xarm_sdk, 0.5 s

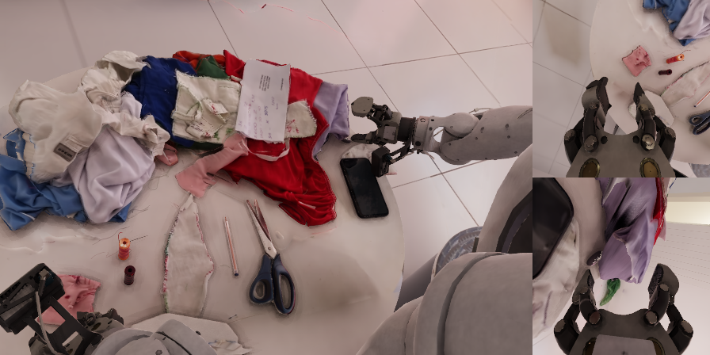R 477 -254 53, 69 58 -44, 33 29 90, 100. L 222 463 168, 52 24 -82, 42 -91 0, 41. Camera 62 462 822, 36 -46 -81, -44 -85 28
right.set_servo_cartesian([477.2, -253.7, 52.9, 116.1, 0.3, 130.4])
right.set_gripper_position(703)
left.set_servo_cartesian([222.0, 463.5, 167.6, -179.9, -34.8, 25.1])
left.set_gripper_position(287)

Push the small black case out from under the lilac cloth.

right.set_servo_cartesian([478.5, -253.9, 52.0, 115.8, 0.4, 130.3])
right.set_gripper_position(706)
left.set_servo_cartesian([222.0, 463.4, 167.7, -180.0, -34.8, 25.1])
left.set_gripper_position(297)
